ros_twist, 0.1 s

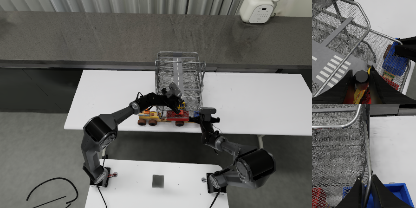R 339 -227 119, 90 0 -43, 0 -100 1, 9. L 361 -99 185, 40 -71 -58, -87 -49 0, 17. Camera -130 -2 938, 52 3 -85, 5 -100 -1

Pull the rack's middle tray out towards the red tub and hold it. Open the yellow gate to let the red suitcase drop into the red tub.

right_twist: {linear: {x: 0.048, y: -0.001, z: 0.002}, angular: {x: 0.00, y: 0.00, z: 0.00}}
right_gripper: {position: 0.000}
left_twist: {linear: {x: 0.002, y: 0.001, z: -0.006}, angular: {x: 0.07, y: -0.05, z: -0.08}}
left_gripper: {position: 0.000}
